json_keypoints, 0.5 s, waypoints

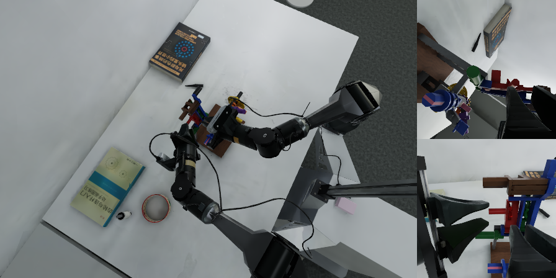R 442 40 226, 85 -5 -53, -7 -100 -1, 12. L 486 92 210, 49 -78 -39, 56 -6 82, 24. Camera 321 237 876, 13 -22 -97, -87 -49 0
{"right": {"points": [340.7, 46.2, 289.4, 443.3, 55.5, 225.9, 441.1, 23.8, 225.6]}, "left": {"points": [427.7, 185.5, 257.3, 498.8, 90.7, 228.4, 473.9, 93.5, 191.9]}}

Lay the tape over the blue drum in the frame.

{"right": {"points": [341.4, 47.1, 289.7, 443.9, 55.5, 225.8, 441.6, 23.8, 225.7]}, "left": {"points": [395.5, 222.8, 248.4, 458.6, 131.6, 197.7, 437.3, 146.9, 162.6]}}
